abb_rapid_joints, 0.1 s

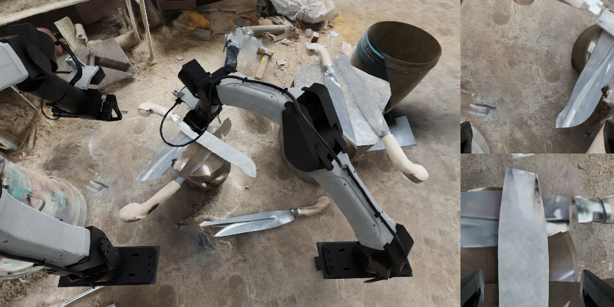R joints 45 152 131 -47 1 -9, 426 116 240, 28 26 -92, 79 -61 7, 69. L joints 16 95 71 -49 11 22, 358 368 359, 33 -11 -94, -15 -99 6, 97. Camera -23 45 820, 49 -4 -87, -3 -100 3
T_ROB_R: MoveAbsJ [44.5,151.6,131.0,-46.8,0.6,-8.9], vmax, fine, tool0;
T_ROB_R: g_MoveTo 68.8;
T_ROB_L: MoveAbsJ [15.8,95.1,71.4,-49.0,11.0,22.3], vmax, fine, tool0;
T_ROB_L: g_MoveTo 96.9;

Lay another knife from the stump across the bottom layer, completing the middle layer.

T_ROB_R: MoveAbsJ [40.2,138.7,117.5,-47.1,1.3,-4.2], vmax, fine, tool0;
T_ROB_R: g_MoveTo 97.1;
T_ROB_L: g_MoveTo 98.2;
